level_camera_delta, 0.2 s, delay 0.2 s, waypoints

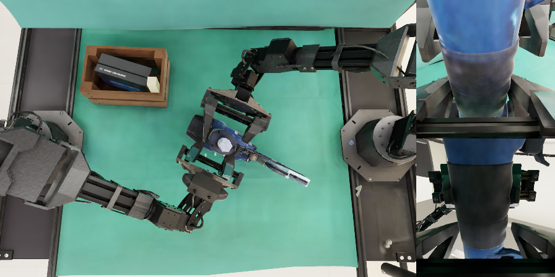R 34 578 107, -39 6 -92, 92 10 -39, 68. L 36 625 132, 42 3 91, 90 10 -42, 49. Camera 781, 1 98 20, 100 -1 0

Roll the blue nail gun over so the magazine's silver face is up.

R520490550500500500460 L500500500500499501458
